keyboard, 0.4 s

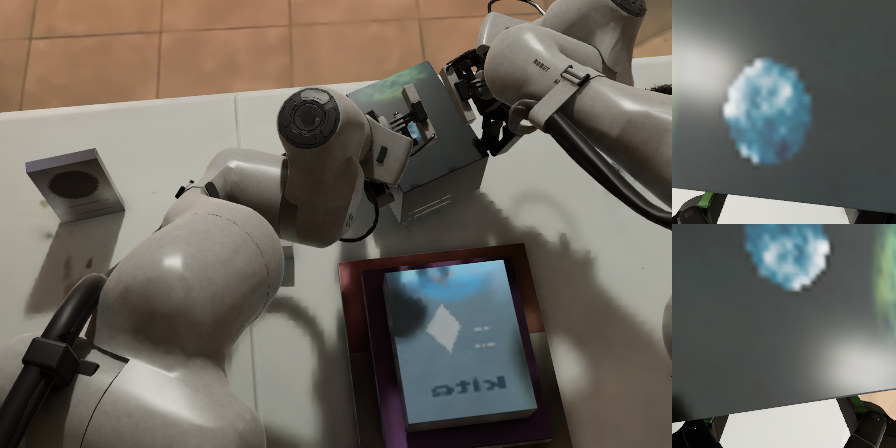R 183 1015 656, -44 89 5, -43 -26 87, 90. L 50 1019 591, 23 90 37, 42 25 -87, 91. Camera 1104, 0 90 43, 100 0 0

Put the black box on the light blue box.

R> d1 r17 s2 L> r17 s1
